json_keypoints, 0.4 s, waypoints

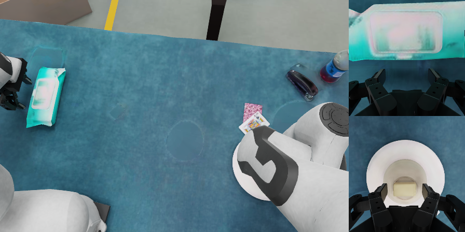R 280 -258 90, -6 0 -100, 3 100 0, 63. L 324 533 29, 2 -10 -100, -99 -14 0, 76. Camera 81 -21 891, 31 8 -95, 24 -97 0
{"right": {"points": [287.3, -258.4, 209.6, 278.5, -299.6, 89.8, 281.3, -216.4, 89.9]}, "left": {"points": [322.1, 544.3, 148.5, 276.4, 525.9, 28.9, 371.6, 539.6, 29.1]}}

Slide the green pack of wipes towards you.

{"right": {"points": [288.4, -258.6, 239.5, 279.9, -300.0, 119.7, 282.0, -216.6, 119.8]}, "left": {"points": [325.5, 531.6, 148.5, 279.6, 513.2, 29.0, 375.0, 527.1, 29.1]}}
